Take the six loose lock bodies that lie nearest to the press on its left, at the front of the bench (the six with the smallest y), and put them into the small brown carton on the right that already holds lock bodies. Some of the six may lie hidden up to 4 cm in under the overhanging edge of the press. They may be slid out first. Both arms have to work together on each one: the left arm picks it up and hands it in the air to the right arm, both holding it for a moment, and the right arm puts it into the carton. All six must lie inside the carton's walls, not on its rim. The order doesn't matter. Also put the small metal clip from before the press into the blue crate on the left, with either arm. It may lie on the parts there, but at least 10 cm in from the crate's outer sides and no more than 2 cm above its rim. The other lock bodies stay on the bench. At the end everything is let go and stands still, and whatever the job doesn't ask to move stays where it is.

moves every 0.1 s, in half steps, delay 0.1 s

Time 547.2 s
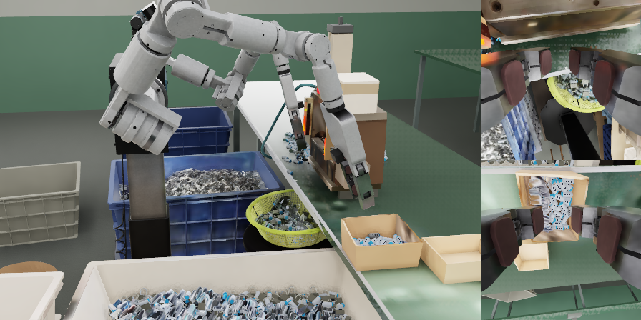C520 R587653578534593513485491598052e474528541 L562664726525596486494487401035e497616788

L500500500500500500505
hold
hold
hold
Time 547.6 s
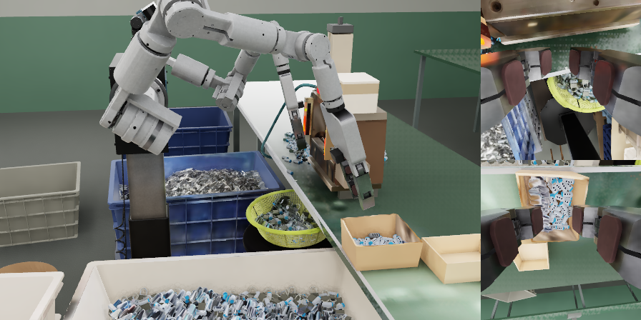C520 R587653578534593513485491598053e474528541 L562664726525596486494487401035e497616788

L500500500500500500507
hold
hold
hold
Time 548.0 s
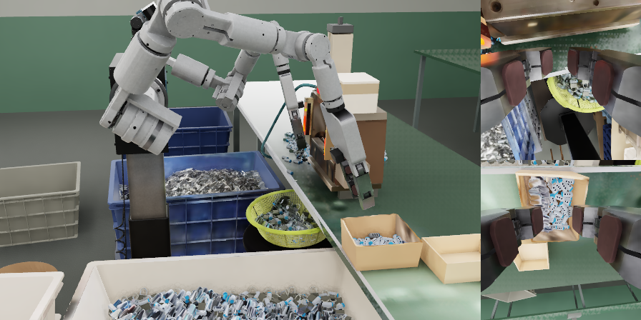C520 R587653578534593513485491598052e474528541 L562664726525596486494487401033e497616788

L500500500500500500508
hold
hold
L500500500500500500505
